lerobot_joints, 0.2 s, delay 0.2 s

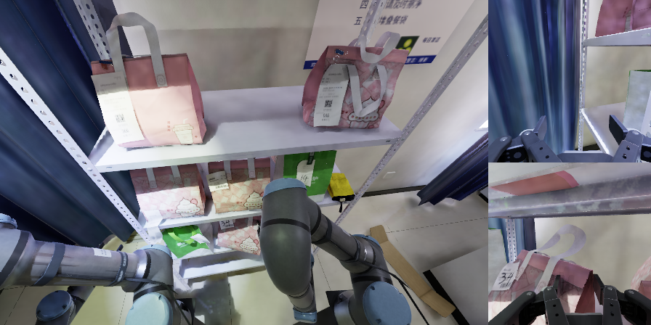R joints -11 -139 -149 -74 -38 181, 404 -40 221, 89 46 -2, 46 -89 0, 50. L joints 15 -123 -137 -76 26 158, 299 651 250, 97 -15 -18, -15 -99 0, 88. Camera -69 79 1140, 69 -3 -72, -4 -100 1
{"right_j1.pos": -10.5, "right_j2.pos": -139.0, "right_j3.pos": -149.4, "right_j4.pos": -73.6, "right_j5.pos": -38.2, "right_j6.pos": 181.2, "right_grip.pos": 57, "left_j1.pos": 15.2, "left_j2.pos": -122.9, "left_j3.pos": -137.3, "left_j4.pos": -76.4, "left_j5.pos": 26.1, "left_j6.pos": 158.3, "left_grip.pos": 100}

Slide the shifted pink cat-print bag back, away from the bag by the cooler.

{"right_j1.pos": -11.2, "right_j2.pos": -135.8, "right_j3.pos": -142.0, "right_j4.pos": -84.8, "right_j5.pos": -27.4, "right_j6.pos": 181.9, "right_grip.pos": 56, "left_j1.pos": 15.2, "left_j2.pos": -122.9, "left_j3.pos": -137.3, "left_j4.pos": -76.4, "left_j5.pos": 26.1, "left_j6.pos": 158.3, "left_grip.pos": 100}
